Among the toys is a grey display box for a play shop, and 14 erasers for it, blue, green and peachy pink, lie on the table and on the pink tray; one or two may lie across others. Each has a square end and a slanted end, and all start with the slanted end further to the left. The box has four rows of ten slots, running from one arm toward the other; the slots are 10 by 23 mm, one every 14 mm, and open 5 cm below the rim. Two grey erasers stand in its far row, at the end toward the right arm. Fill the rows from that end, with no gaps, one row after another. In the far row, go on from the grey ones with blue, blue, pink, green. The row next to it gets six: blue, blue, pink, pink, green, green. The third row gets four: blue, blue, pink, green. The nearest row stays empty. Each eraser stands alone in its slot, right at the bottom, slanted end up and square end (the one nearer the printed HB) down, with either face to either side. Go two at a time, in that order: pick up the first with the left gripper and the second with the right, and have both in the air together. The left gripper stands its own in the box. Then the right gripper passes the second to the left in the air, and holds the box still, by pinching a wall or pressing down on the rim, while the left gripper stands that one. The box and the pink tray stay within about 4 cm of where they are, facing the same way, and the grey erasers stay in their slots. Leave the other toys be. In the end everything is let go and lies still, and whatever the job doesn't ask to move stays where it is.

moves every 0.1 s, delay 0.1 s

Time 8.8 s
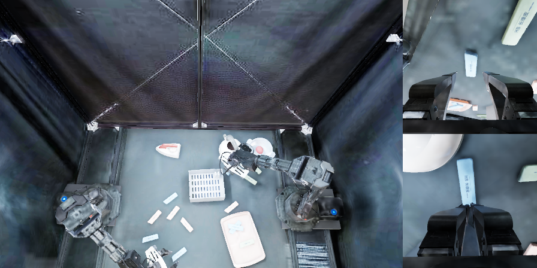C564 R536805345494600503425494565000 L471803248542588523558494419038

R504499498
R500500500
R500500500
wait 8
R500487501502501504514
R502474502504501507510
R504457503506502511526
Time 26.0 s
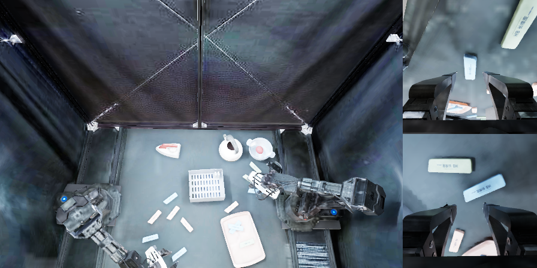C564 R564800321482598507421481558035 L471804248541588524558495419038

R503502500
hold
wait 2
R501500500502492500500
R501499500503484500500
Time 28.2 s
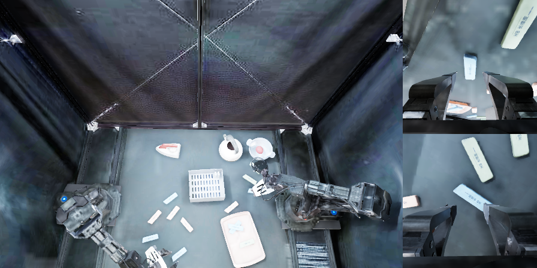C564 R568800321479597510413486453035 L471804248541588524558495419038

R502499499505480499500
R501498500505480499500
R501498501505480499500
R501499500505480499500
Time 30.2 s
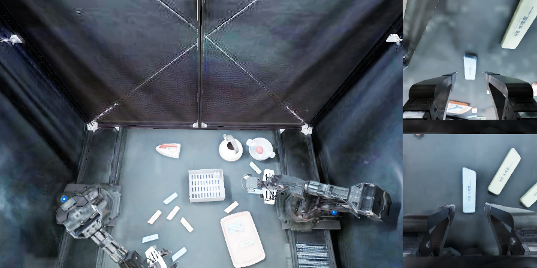C564 R571802320482598509489507401039 L471804248541588524558495419038

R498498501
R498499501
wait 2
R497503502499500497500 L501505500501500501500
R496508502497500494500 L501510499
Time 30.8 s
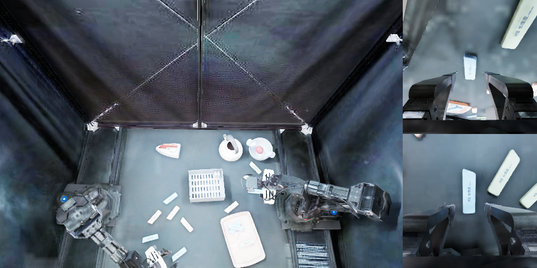C564 R571802320482598509489507401039 L471804248541588524558495419038

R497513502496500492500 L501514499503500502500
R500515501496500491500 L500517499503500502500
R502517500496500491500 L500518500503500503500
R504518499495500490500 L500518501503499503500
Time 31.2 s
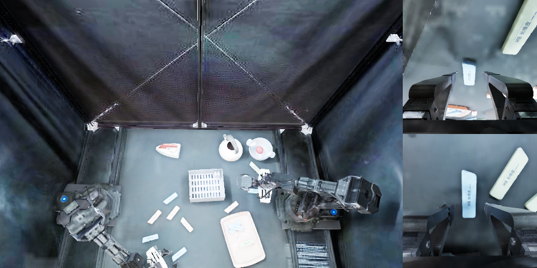C564 R570807321492600504489503401039 L471808248539588526558498419038

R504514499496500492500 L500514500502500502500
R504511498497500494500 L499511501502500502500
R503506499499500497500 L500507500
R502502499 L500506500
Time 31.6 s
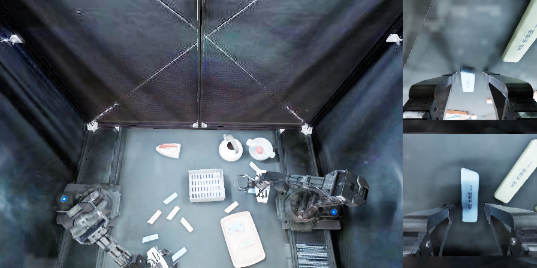C564 R571811321501600499489500401039 L470811248537588528558501419038

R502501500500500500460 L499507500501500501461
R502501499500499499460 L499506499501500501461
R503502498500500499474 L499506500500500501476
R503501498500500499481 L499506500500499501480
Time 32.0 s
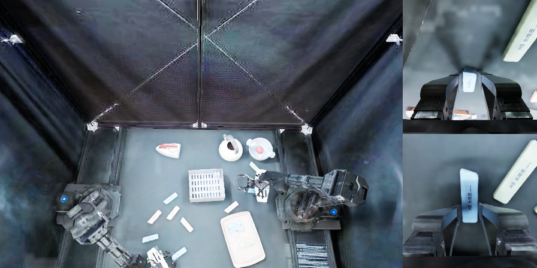C564 R571812321501600500488500401020 L471811249538588528558501419020

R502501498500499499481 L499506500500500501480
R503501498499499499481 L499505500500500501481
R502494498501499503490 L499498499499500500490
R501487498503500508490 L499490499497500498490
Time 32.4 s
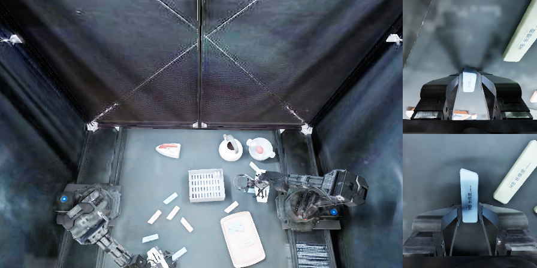C564 R571811321501600500489500401020 L471811249538588528558501419020

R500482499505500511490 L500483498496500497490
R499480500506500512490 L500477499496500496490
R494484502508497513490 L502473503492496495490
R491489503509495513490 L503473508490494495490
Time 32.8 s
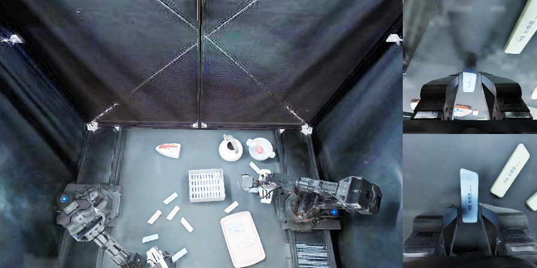C564 R571806321489599506489505401020 L471806247541588524558495419020

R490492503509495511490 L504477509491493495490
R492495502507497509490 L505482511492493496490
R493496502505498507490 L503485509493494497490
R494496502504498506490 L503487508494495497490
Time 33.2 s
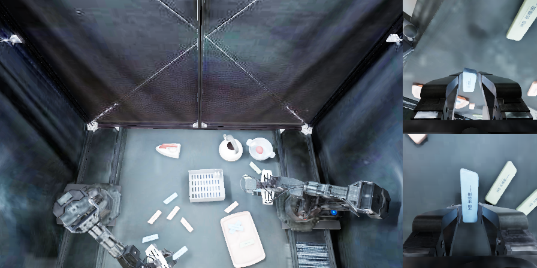C564 R568803321476596514493513401020 L473799249544588518563484424020

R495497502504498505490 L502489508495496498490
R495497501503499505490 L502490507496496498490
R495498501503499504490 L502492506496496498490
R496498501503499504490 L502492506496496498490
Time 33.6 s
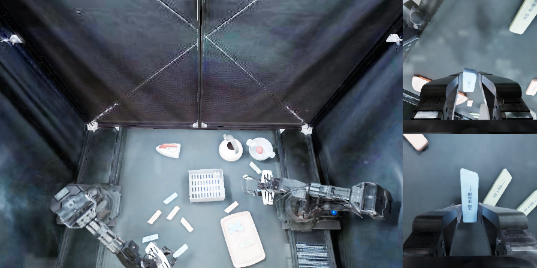C564 R566802322470594518494517402020 L474795250546588514565478427020

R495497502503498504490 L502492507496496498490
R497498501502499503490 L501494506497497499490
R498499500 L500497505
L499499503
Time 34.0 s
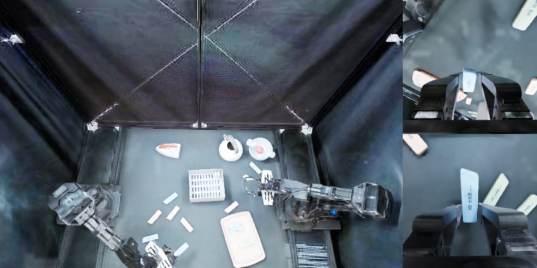C564 R565801322467592520495519402020 L474793251547587512566474430020

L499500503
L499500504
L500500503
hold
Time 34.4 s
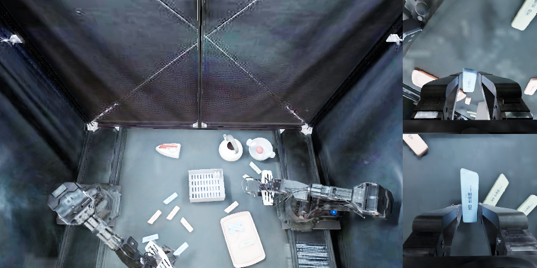C564 R565801322466592520495519402020 L474793252547587512567474430020

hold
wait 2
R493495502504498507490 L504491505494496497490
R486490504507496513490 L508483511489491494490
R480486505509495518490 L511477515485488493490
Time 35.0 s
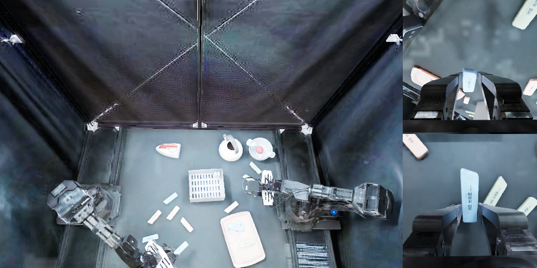C564 R564800323462590522495522403020 L475791253548587510569470434020

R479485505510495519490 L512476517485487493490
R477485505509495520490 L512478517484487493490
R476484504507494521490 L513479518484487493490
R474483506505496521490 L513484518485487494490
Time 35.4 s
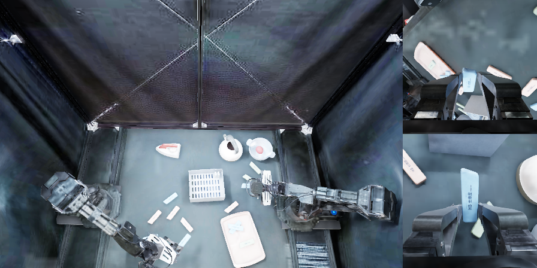C564 R556795324440575528494531405020 L479783259555584502575452454020

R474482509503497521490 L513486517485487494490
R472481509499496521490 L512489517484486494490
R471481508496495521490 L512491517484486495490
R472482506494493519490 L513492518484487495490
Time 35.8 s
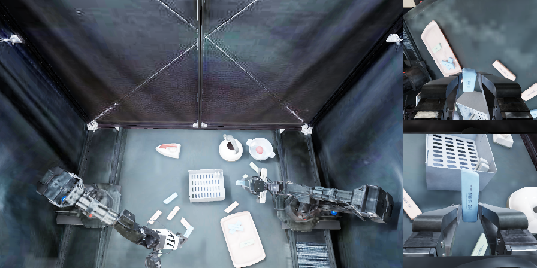C564 R546788326421556526490530405020 L483778265561579497577440478020

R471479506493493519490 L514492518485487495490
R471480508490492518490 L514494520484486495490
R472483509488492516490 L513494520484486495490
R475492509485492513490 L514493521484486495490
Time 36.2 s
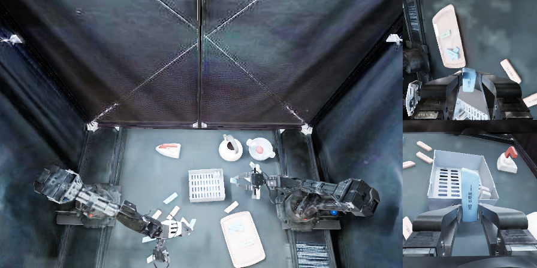C564 R537784327409540512494517402020 L488775273567574493574433504020

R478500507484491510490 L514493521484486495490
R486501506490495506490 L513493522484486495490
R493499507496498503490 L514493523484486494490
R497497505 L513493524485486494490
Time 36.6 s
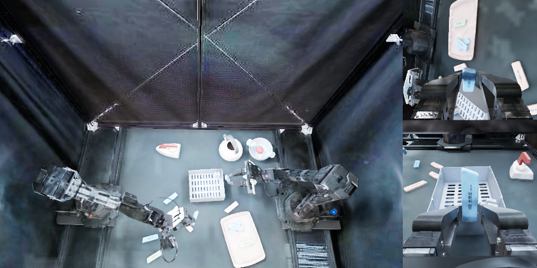C564 R531784328405532498502499400020 L493772281573568492567432530020

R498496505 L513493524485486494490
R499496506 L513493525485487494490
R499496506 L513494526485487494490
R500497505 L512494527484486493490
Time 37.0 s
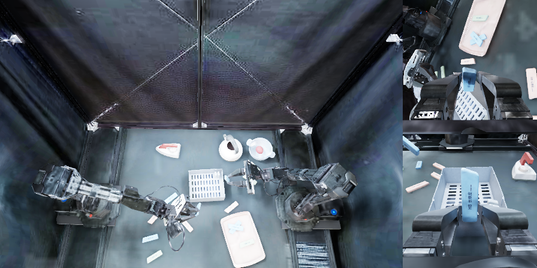C564 R530784328405532497503499400020 L496769289578562493556434551020

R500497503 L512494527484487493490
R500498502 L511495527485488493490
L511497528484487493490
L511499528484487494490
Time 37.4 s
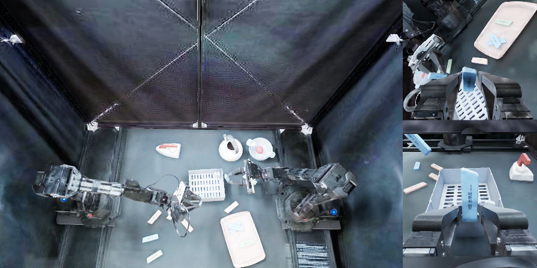C564 R530784329405531498502499400020 L500765300585552496538444573020

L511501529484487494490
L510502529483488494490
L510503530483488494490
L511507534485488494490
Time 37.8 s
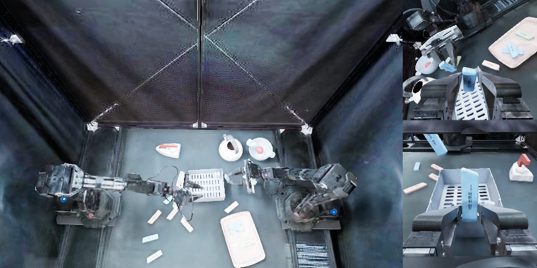C564 R530783329405531498502499400020 L503764311590544501520459589020

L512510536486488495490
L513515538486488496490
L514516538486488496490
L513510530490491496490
